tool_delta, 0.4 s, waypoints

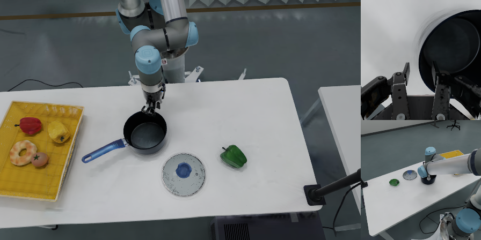R -118 915 507, -3 100 -6, -48 -6 -88, 40. Camera 1022, -2 89 45, 100 2 0

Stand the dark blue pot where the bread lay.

R499500550500500500499
